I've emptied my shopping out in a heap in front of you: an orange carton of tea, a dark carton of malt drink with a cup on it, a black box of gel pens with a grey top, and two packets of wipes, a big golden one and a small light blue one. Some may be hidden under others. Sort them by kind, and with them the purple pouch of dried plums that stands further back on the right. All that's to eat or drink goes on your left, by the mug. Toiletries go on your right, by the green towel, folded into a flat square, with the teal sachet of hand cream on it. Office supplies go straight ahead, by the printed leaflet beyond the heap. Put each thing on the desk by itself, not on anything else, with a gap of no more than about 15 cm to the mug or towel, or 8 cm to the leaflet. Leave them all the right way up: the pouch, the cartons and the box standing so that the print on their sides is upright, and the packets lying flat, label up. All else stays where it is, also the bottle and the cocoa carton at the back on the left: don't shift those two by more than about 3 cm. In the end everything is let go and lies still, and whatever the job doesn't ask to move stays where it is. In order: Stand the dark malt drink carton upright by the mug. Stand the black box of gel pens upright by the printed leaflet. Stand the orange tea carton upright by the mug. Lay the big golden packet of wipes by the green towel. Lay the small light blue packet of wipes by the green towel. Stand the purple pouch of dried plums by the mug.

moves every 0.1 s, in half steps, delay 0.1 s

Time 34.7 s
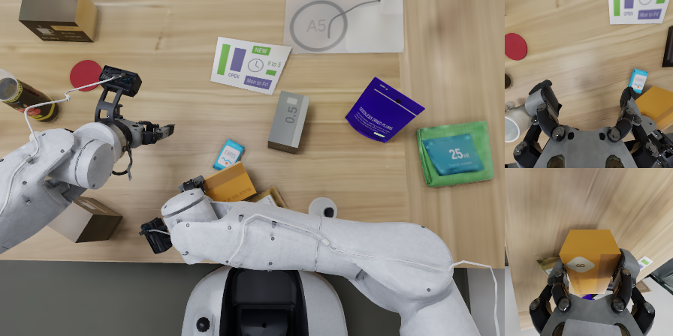C580 R459694265483596523456472585083e546626236 L431681305514586550597498475112e379599216

R500480508497506506490e508482509
R500490506e503482509
R501494504
R500496503
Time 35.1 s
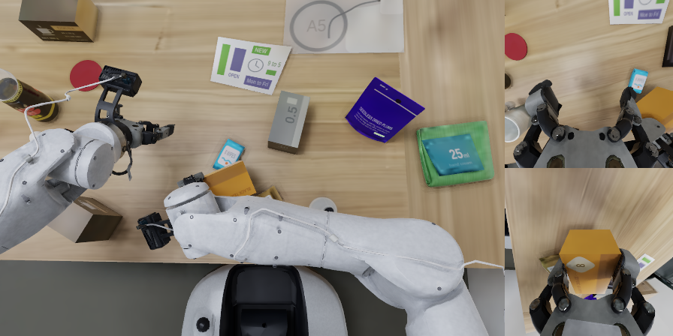C580 R459691266480596521459472587083e548624237 L431681305514586550597498475112e379599216

R499496501
R499496501
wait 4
R503488503500502508490 L507500482504498496500
R506478506501504518490 L515498461507496490500
R524468510499506528490 L518502452507494482500
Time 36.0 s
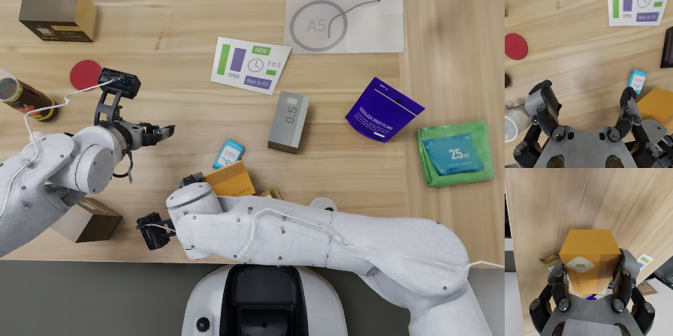C580 R459689266476595522461470587083e552624237 L431680303515584552597497476112e378599214

R538462508498506532490 L515500458510494479500
R551456509494508531490 L509500455510492479500
R552454508492508530490 L509500452509492478500
R541464508494506523490 L506500463507494482500
